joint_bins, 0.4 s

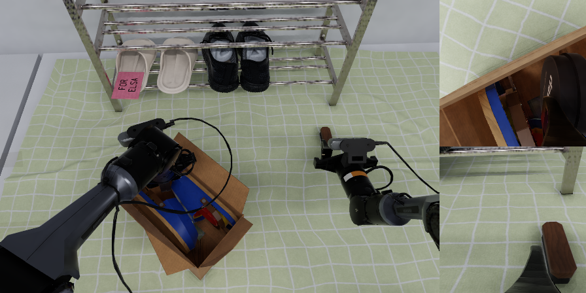R joints 10 112 -38 11 -50 -3, 458 -257 71, 93 0 -37, 0 -100 0, 55. L joints -31 99 -75 17 60 -57, 354 167 122, 28 12 -95, 35 -94 -1, 23. Camera 6 50 777, 54 -2 -84, -3 -100 0

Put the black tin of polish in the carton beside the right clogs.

128 128 128 128 128 128 136 128 130 135 130 119 125 0
